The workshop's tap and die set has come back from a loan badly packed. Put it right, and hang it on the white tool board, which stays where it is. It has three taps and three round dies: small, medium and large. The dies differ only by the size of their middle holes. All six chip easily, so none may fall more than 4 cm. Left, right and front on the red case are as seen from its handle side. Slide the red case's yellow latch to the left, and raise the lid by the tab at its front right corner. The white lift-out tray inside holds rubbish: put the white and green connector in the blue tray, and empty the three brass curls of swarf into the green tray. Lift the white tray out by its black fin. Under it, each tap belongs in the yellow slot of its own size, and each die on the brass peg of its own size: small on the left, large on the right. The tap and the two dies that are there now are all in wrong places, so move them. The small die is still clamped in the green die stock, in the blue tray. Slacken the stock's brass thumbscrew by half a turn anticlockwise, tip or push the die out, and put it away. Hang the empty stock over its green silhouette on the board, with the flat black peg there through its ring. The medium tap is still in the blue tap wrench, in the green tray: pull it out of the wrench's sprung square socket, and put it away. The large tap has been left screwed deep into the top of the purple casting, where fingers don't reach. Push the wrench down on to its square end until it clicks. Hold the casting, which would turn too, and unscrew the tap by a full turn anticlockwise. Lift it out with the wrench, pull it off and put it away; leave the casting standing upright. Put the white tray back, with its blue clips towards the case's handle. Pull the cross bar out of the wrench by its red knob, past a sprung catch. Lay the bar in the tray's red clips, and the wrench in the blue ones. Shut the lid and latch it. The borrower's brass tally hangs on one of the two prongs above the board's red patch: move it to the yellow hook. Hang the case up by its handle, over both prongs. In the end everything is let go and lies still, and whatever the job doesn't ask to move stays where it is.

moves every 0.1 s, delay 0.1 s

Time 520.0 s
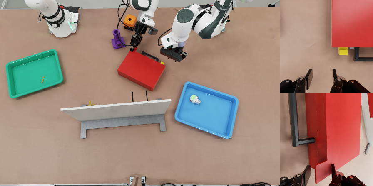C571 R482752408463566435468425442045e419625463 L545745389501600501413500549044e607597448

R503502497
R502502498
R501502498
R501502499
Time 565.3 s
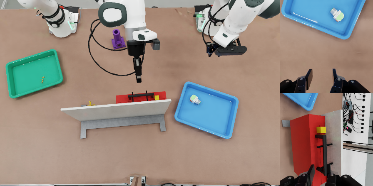C571 R493690329506571430506429429029e396609438 L591705371500600500400501500045e633597476

hold
hold
hold
hold
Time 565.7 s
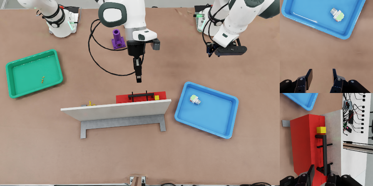C571 R493690329506571430506429429029e396609438 L591705371500600500400501500045e633597476

done
